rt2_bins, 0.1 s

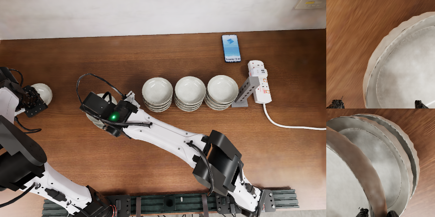R 295 208 119, 34 32 -89, -62 -64 -46, 10. L 383 514 71, 28 20 -94, 77 54 34, 48. Camera 66 24 793, 36 0 -93, -4 -100 -1

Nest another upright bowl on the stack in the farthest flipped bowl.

0 127 128 127 128 129 128 255 129 128 125 128 128 128 129
